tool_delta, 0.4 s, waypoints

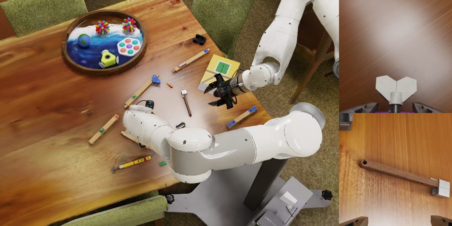R 159 1093 726, -59 78 19, -36 -47 81, 43. L -77 1141 633, 9 87 48, 98 0 -19, 24. Camera 1204, 0 86 51, 100 0 0

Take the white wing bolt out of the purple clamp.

R536502497493507498501 L525536515488512533476
